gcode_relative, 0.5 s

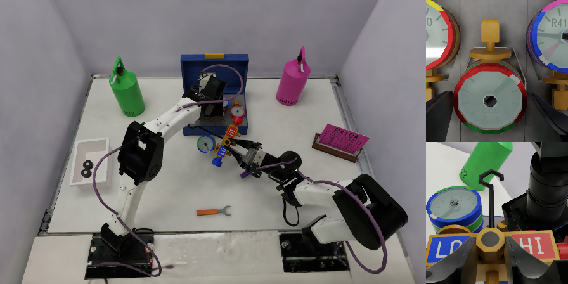R 272 -47 200, 43 89 16, 68 -44 58, 22. L 490 26 97, 70 0 -72, 0 -100 -1, 58. Camera -173 20 939, 52 -1 -85, -2 -100 0

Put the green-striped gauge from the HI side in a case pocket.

T1 G91 G1 X0.0 Y0.0 Z0.0 A0.0 B0.0 C0.0 S0.0
T2 G91 G1 X-3.2 Y1.3 Z-4.4 A0.5 B7.1 C-0.3 S16.3
